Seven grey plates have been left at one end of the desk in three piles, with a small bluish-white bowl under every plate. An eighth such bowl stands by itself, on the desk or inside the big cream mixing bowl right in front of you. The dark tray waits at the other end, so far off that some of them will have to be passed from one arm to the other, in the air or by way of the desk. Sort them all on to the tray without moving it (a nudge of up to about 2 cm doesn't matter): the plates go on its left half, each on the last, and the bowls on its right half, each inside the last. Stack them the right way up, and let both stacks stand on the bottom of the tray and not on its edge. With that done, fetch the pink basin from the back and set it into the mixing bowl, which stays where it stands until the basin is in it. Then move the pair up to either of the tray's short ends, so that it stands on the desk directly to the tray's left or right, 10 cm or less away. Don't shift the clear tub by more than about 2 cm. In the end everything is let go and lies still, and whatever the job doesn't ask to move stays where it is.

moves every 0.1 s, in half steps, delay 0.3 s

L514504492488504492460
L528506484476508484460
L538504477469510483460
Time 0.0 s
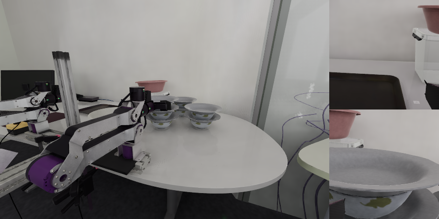C515 R491540417539506592592489462089 L353539472535505593593496465088

L538500477467510484468
L542500476467510484481
L538500477467508484493
L541502474466508486500
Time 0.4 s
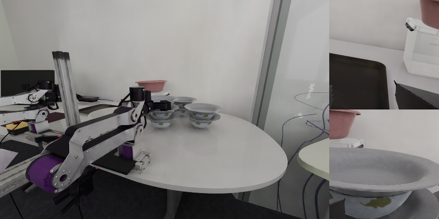C515 R491540417539506592592489462089 L356541469538515591592483464044

L537504476467504488500
L542504476466506491500
L540504477464504491500
L538504477464500491500
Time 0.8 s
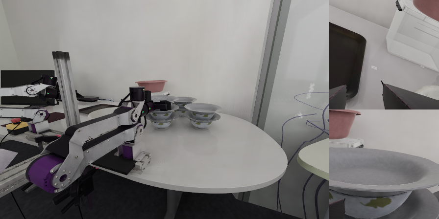C515 R491540417539506592592489462089 L363542465545530584587463467025

L539506475465500493500
L539510475465498495500
L540510477464496496500
L542510476462496498500
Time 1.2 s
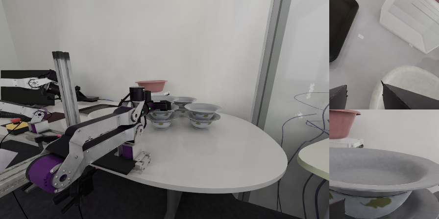C515 R491540417539506592592489462089 L372543459550548572582446479025

L542512476462496498500
L543514473463494500500
L543516473464492502500
L545518472465492504500
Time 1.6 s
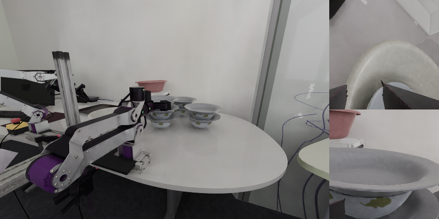C515 R491540417539506592592489462089 L378545455550561561580440494025

L543522473466492506500
L543524473464490508500
L545526472465486510500
L544526475470486511500
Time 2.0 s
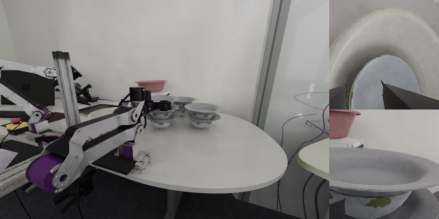C515 R491540417539506592592489462089 L387549450547576545579441518025

L538526477474490511500
L529522481480492510500
L522520486486494508500
L518518490490494506500
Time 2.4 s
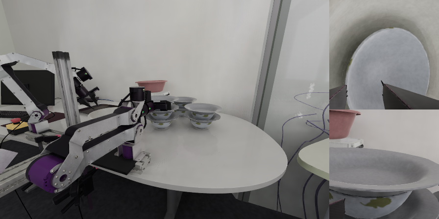C515 R491540417539506592592489462089 L395554444539587531579451538025

L514514492492494506500
L512512493493496503500
L512510493494498502500
L510510494494496502500
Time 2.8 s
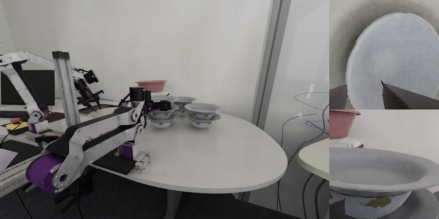C515 R491540417539506592592489462089 L399558442533591524579459546025

L512508493494496502500
L511506495494498502500
L507502497
hold
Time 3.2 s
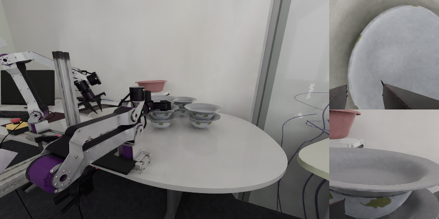C515 R491540417539506592592489462089 L401560441531593521578463550025

hold
hold
hold
hold
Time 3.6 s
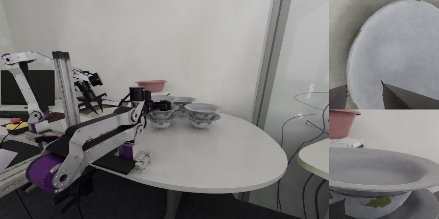C515 R491540417539506592592489462089 L402561441530594519579465551025

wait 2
L502512499493500509500
L504528498487500521500
L504538500484500529500
L505542502482498529500
L506546504487498521500
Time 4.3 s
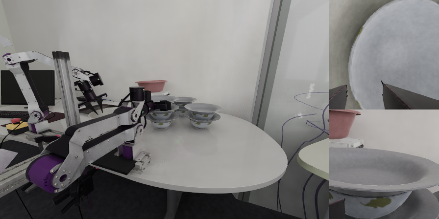C515 R491540417539506592592489462089 L402562440527595516580469552025

L506552504493500514500
L503546503497500508500
L504540505
L502530504
